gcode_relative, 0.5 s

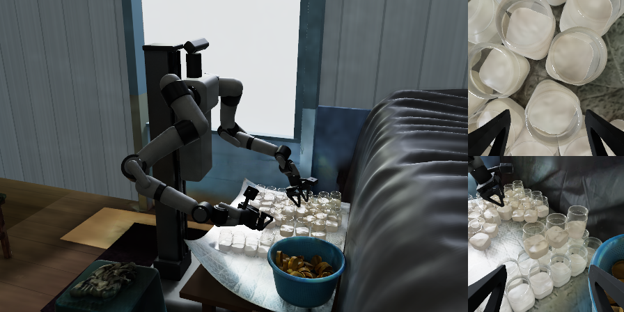R 355 -193 233, 56 79 -27, 82 -58 0, 74. L 452 259 83, 38 -15 -91, -40 -92 -1, 68. Base. Camera 619 -1582 978, -25 91 -34, 97 26 0

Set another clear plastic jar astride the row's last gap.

T1 G91 G1 X0.0 Y0.0 Z0.0 A0.0 B0.0 C0.0 S73.9
T2 G91 G1 X-0.8 Y-0.4 Z-9.3 A-0.1 B0.0 C0.0 S68.7
